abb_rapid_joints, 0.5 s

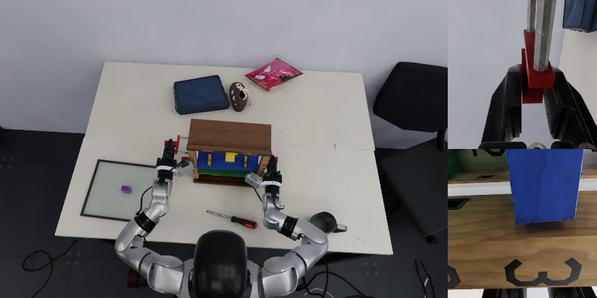R joints -51 -52 61 -22 -12 66 -23, 389 -165 136, 100 -5 0, 0 0 100, 16. L joints -37 56 -24 -21 41 38 -18, 407 181 200, 100 -6 0, 0 0 -100, 16. Camera -18 10 1096, 42 -1 -91, 3 -100 2
T_ROB_R: MoveAbsJ [-50.6,-51.6,61.2,-22.0,-11.9,65.5,-22.6], vmax, fine, tool0;
T_ROB_R: g_MoveTo 15.8;
T_ROB_L: MoveAbsJ [-37.4,55.8,-23.8,-20.7,41.3,37.5,-18.2], vmax, fine, tool0;
T_ROB_L: g_MoveTo 15.8;

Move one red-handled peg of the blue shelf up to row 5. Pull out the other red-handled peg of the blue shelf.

T_ROB_R: g_MoveTo 0.0;
T_ROB_L: MoveAbsJ [-34.5,56.3,-22.8,-22.7,41.1,37.8,-17.3], vmax, fine, tool0;
T_ROB_L: g_MoveTo 46.4;
